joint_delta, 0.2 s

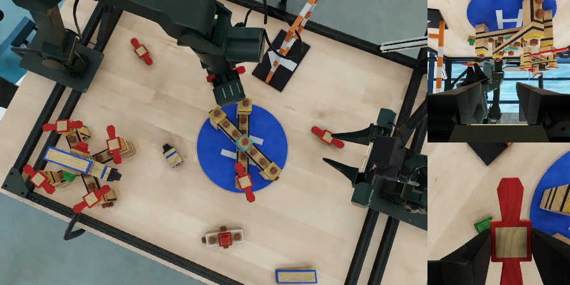R joints 12 113 92 -57 -6 -27, -96 -49 128, -15 20 -97, 79 62 1, 31. L joints 1 25 25 -28 0 0, 1 223 198, 0 -88 -48, 100 0 0, 49. Camera 158 31 766, -14 -7 -99, -38 93 -1

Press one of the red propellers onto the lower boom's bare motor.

R445532586459516585489 L500500500500500500499
